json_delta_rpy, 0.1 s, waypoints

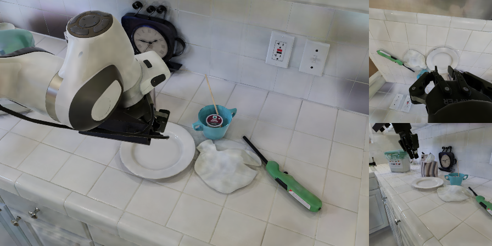R 557 -11 191, 29 -1 -96, -23 97 -8, 40. Camera 103 -372 801, 61 35 -71, 50 -87 0

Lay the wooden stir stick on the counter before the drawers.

{"arm": {"position": {"x": 43.6, "y": -4.5, "z": -5.1}, "rotation": {"roll": -1.6, "pitch": -3.9, "yaw": 3.3}}}
